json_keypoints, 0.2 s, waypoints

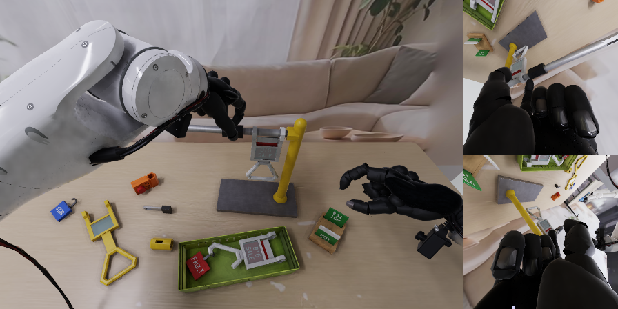R 395 -232 270, -1 97 -26, -100 -1 0, 25, tips -12 -134 200, 8 -165 202, -4 -123 119, -5 -129 104, 21 -117 96. L 514 -6 337, -12 -47 -88, 99 -7 -10, 40, tips -23 133 205, -1 176 197, -4 127 108, 4 136 94, 15 128 80. Camera 162 -9 622, 70 1 -72, 0 -100 -1
{"right": {"points": [396.2, -347.7, 301.1, 417.4, -231.6, 269.8, 372.6, -232.1, 269.6], "thumb": [-11.7, -133.5, 200.4], "index": [8.0, -165.0, 201.8], "middle": [-3.7, -123.1, 119.4], "ring": [-4.7, -128.8, 103.8], "little": [20.6, -117.4, 96.4]}, "left": {"points": [528.5, 50.0, 442.5, 543.3, -7.9, 334.2, 483.9, -3.7, 340.4], "thumb": [-23.3, 133.0, 204.7], "index": [-0.8, 176.2, 196.7], "middle": [-4.0, 127.4, 107.6], "ring": [4.4, 136.0, 94.0], "little": [14.8, 127.9, 80.1]}}

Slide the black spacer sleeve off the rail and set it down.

{"right": {"points": [396.8, -346.9, 300.5, 417.4, -230.8, 269.3, 373.6, -231.3, 269.2], "thumb": [-11.9, -133.1, 200.6], "index": [7.8, -165.4, 202.0]}, "left": {"points": [576.7, 80.2, 439.3, 603.4, 17.6, 335.4, 539.6, 23.2, 335.3], "index": [-0.4, 175.5, 196.3]}}
